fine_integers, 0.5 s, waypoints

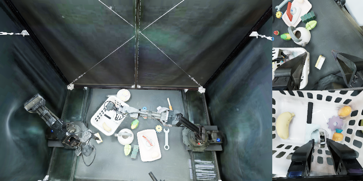R 148 141 73, 14 35 -93, 92 -38 0, 29. L -99 239 227, -8 -58 -81, -83 48 -27, 61. Camera -228 1 1248, 45 0 -89, 2 -100 1
14803,14118,7251,-24035,-16019,-4644,2879,-9913,23915,22708,12459,-23837,7162,6120

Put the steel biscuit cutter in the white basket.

15447,14455,9165,-23788,-15878,-5133,3022,-9917,23921,22712,12442,-23854,7156,6120
